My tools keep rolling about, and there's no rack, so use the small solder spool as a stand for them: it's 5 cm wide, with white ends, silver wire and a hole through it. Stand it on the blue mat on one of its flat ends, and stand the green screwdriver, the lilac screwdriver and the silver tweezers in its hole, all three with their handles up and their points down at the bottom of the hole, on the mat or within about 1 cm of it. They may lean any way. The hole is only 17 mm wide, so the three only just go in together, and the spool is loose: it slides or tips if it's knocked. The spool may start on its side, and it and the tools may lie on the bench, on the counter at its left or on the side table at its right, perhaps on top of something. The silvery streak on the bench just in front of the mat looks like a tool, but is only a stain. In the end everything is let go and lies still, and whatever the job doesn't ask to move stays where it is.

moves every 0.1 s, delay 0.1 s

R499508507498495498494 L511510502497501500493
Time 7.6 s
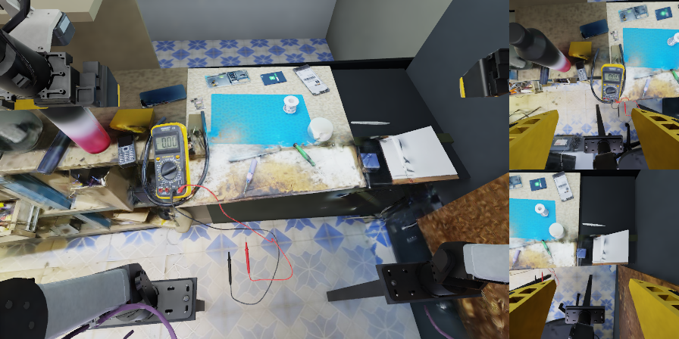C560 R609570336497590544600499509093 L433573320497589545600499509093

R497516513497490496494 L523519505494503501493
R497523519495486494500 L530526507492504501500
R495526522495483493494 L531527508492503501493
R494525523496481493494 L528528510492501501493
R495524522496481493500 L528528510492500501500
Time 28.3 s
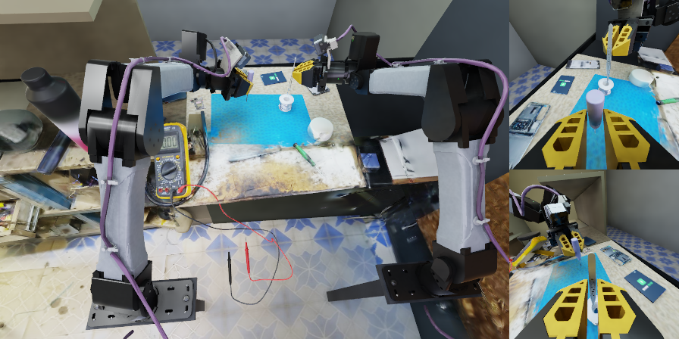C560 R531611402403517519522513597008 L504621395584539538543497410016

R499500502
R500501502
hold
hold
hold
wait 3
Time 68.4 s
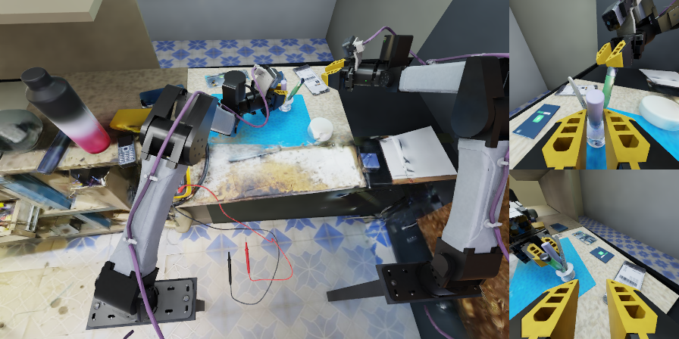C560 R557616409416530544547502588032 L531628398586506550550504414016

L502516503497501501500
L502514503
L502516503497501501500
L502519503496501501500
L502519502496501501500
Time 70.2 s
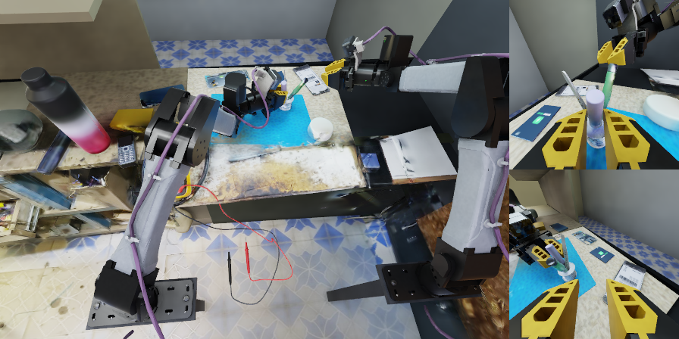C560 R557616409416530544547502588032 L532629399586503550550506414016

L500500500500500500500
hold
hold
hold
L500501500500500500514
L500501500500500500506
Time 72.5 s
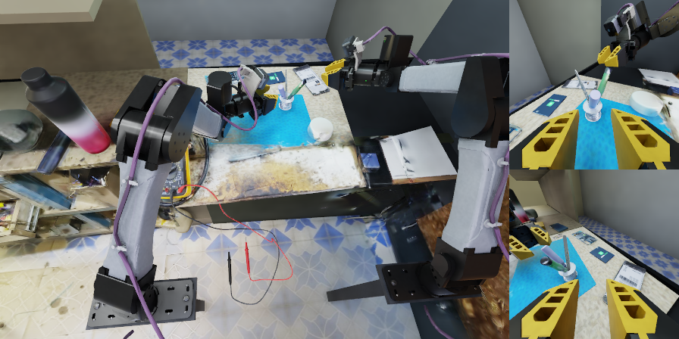C560 R557616409416530544547502588032 L520620390583508555555502416039

L472432491510495497505
L472432490510496497500
L478445494508497498500
L485459496506498498500
L491473497504499499500
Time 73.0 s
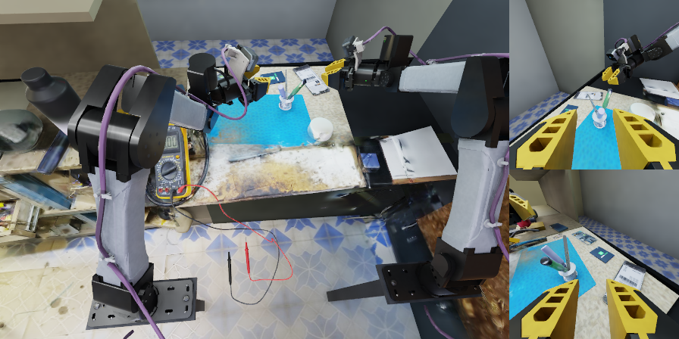C560 R557616409416530544547502588032 L513604388581502559558508419043

L494482496
L494482496
L494482496
L494481497
L494481497
L494481497
L494481497
L494481497
L494481497
L495484498
L497491499
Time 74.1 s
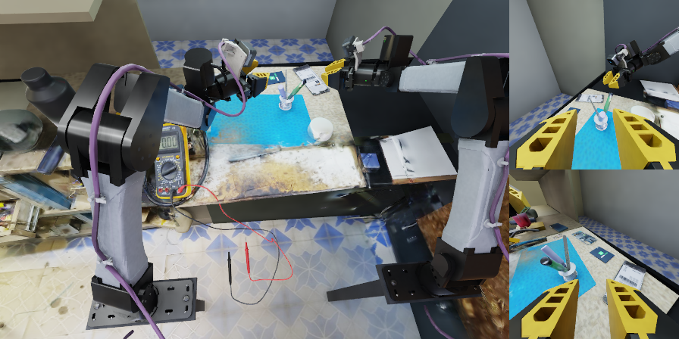C560 R557616409416530544547502588032 L512599387581500559559509420043

L499499499
hold
hold
hold
hold
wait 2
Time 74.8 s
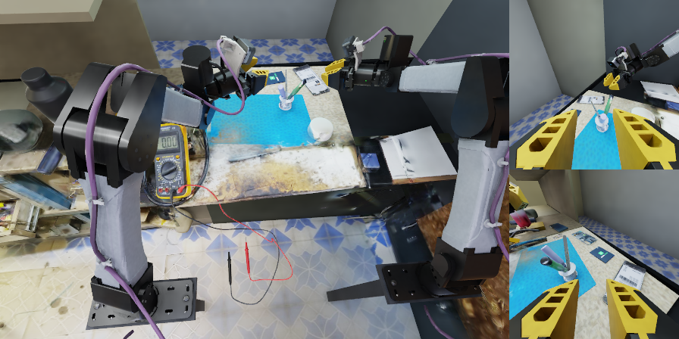C560 R557616409416530544547502588032 L511599387581500559559509420043

hold
hold
hold
hold
hold
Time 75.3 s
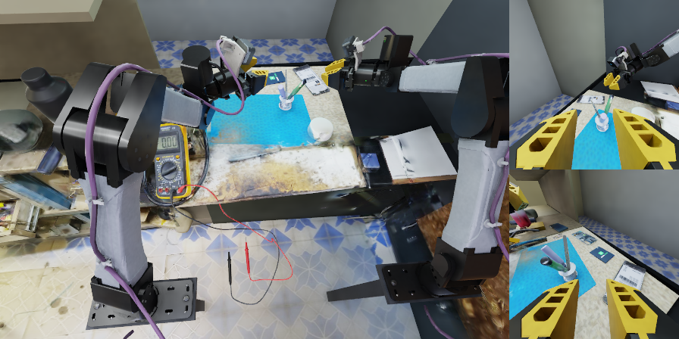C560 R557616409416530544547502588032 L511599387581500559559509420043

hold
hold
hold
hold
hold
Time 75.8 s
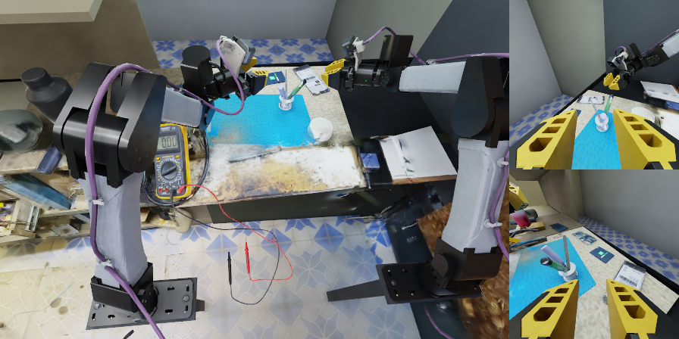C560 R557616409416530544547502588032 L511599387581500559559509420043

done
